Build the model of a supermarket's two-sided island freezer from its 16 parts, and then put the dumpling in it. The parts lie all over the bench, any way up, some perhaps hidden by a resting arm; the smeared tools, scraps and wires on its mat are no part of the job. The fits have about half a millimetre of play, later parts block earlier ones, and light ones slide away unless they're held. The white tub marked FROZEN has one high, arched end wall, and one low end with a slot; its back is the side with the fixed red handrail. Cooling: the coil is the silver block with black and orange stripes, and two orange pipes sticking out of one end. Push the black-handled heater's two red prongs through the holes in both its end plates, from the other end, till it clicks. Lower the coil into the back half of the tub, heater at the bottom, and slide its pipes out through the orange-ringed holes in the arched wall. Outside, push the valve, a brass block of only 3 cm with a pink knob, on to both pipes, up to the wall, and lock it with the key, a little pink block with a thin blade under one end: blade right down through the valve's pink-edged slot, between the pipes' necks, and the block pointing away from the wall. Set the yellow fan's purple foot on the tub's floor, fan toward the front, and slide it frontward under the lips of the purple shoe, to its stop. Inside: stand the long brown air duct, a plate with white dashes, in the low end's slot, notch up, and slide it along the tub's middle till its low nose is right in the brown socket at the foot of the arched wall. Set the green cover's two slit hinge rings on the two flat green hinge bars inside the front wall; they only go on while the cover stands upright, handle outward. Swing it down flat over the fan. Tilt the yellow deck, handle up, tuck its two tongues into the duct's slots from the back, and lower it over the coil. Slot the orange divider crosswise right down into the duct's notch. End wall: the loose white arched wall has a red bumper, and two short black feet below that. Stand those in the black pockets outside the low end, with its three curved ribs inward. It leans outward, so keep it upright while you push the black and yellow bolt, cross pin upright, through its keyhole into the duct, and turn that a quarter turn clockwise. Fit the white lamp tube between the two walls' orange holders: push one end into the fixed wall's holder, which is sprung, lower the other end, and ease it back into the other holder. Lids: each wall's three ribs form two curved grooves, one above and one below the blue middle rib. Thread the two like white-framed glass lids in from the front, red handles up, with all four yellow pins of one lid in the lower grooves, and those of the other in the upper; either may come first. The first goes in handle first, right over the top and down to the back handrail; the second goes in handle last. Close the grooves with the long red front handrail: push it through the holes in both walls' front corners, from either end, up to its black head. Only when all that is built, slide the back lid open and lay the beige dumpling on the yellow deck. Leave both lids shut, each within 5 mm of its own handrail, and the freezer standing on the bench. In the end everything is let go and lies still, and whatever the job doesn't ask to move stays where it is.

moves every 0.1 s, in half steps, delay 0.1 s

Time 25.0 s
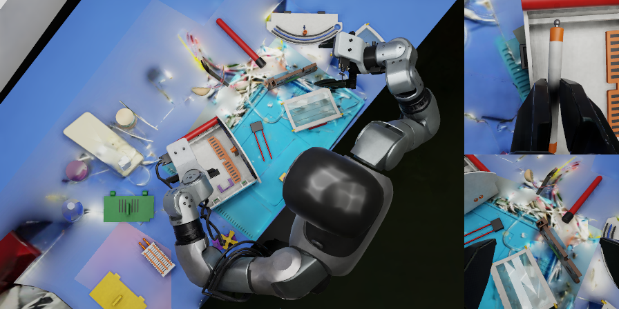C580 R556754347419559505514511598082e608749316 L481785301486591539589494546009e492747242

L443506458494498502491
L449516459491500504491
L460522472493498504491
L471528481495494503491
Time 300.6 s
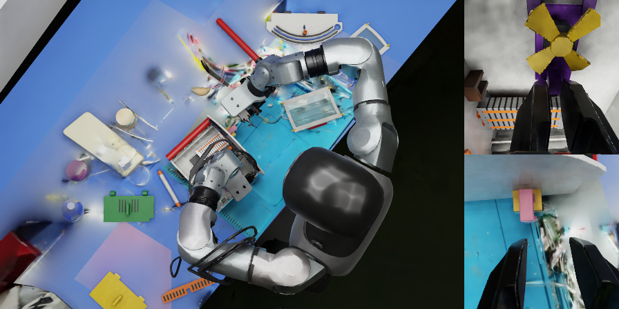C580 R513786330465586463439509579032e569729344 L495797298482598513425495434010e489731255

L497502499497496499491
hold
L497502499497494499491
L497502499497494499491
L496502501494494499491
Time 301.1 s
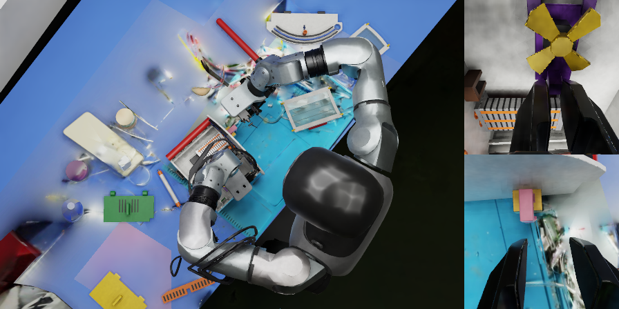C580 R513786330465586463439509579032e569729344 L495797298483598512427495432010e489731255

L496504501494494499491
L496502501
L496502501
hold
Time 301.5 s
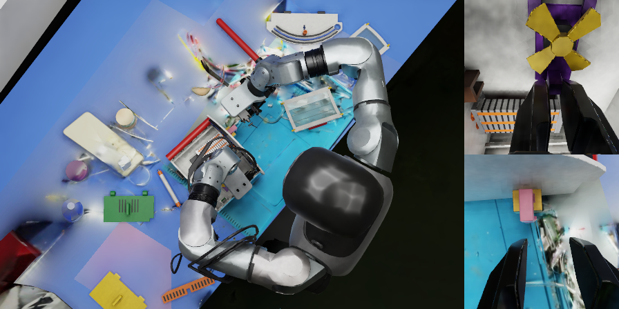C580 R513786330465586463439509579032e569729344 L495798298483598508428494431010e490731257

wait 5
L501500497
L504500495
L504500492
L506502491
L508502490
